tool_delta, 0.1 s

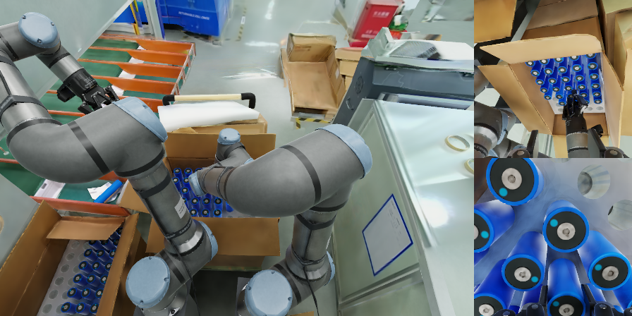R -47 919 538, -13 98 -13, 69 -1 -72, 35. L -392 580 619, 57 77 -27, 28 13 95, 51. Camera 1063, 2 79 62, 100 -3 0

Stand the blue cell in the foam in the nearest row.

R500501500500500500470 L500500500500500500499
